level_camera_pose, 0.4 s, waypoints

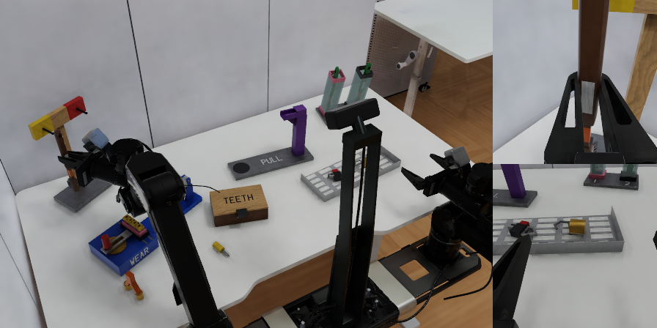R 425 809 948, -51 3 86, 86 0 51, 97. L -440 739 909, -94 -10 32, 32 0 95, 17. Camera 922, -1 65 76, 100 1 0
R606702487449503586586500551097 L390685477406490532532500595017

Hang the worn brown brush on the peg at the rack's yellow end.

L388686478406490532532500595002
